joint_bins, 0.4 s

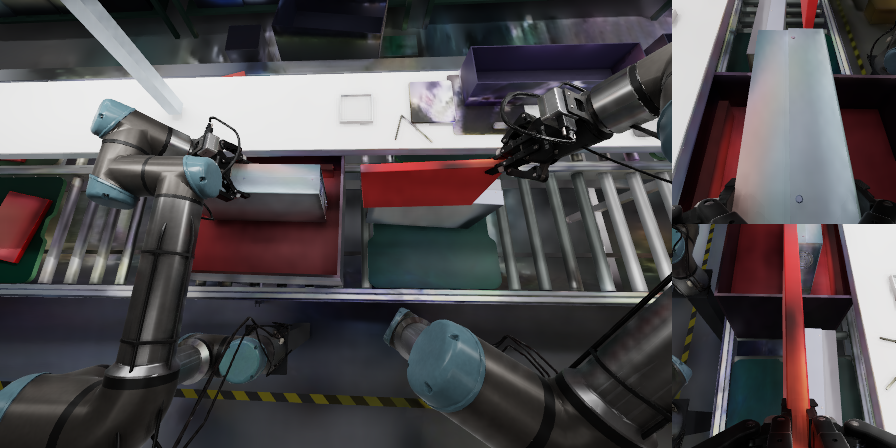R joints 58 -93 59 -44 -68 57, 421 -286 553, 2 42 -91, 100 -2 2, 13. L joints 88 -93 91 -88 -125 -91, 469 266 396, -2 -57 -82, -100 2 1, 86. Camera 152 -4 1039, 29 6 -95, 2 -100 -5

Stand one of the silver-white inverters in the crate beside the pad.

128 128 128 128 128 128 0 128 131 138 116 128 128 133
